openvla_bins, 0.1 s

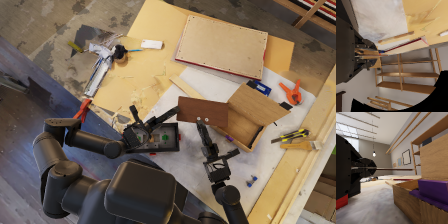R 151 54 863, -32 -93 18, -14 24 96, 4. L 41 -10 866, 82 -51 26, 16 -24 -96, 31. Camera 957, 1 -29 -96

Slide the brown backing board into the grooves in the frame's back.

128 128 128 128 128 128 0 128 128 129 128 127 128 0
